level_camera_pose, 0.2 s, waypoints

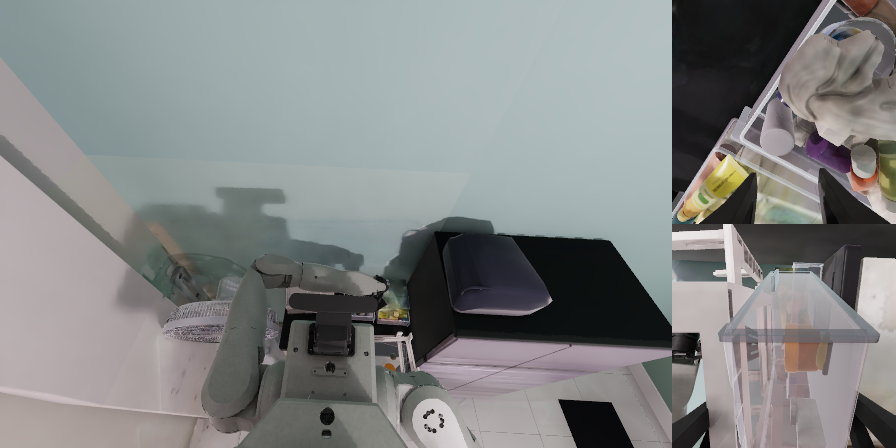R 238 1244 126, 26 -2 97, 5 100 1, 71. L 194 1205 471, 1 100 1, -53 0 85, 37. Camera 1315, 2 78 62, 100 -2 0
R559811281526498597505600501071 L548801368501600501447500585037

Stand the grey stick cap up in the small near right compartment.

R559811281526498597505600501030 L548805367500600501448499586036
